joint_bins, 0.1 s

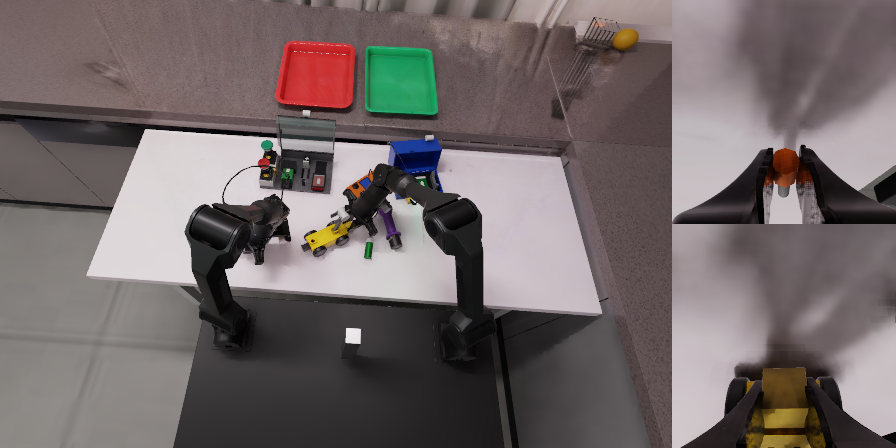R joints 29 127 -85 32 59 71, 308 2 32, -24 40 -88, -86 -52 0, 22. L joints -22 102 -43 24 55 35, 217 291 34, -13 45 -88, -96 -27 0, 14. Camera -179 37 995, 46 0 -89, 5 -100 2

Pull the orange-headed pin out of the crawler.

128 128 128 128 128 128 0 128 130 129 129 126 127 0
